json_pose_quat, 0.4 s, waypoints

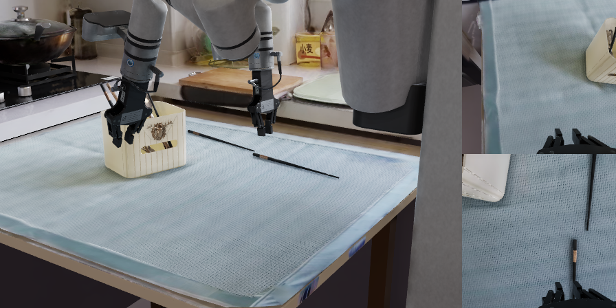R 293 -59 85, -10 5 -99, -12 -99 -3, 20. L 370 327 153, 37 -8 -92, -20 -98 1, 20. Camera -435 1183 511, 52 -79 -32, -84 -55 -1
{"right": {"position": [0.293, -0.059, 0.085], "rotation": [0.021, -0.997, 0.059, 0.050], "gripper": 0.020}, "left": {"position": [0.370, 0.327, 0.153], "rotation": [0.023, 0.976, -0.100, 0.193], "gripper": 0.020}}

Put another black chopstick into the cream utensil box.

{"right": {"position": [0.251, -0.085, 0.035], "rotation": [0.007, -0.994, 0.066, 0.088]}}
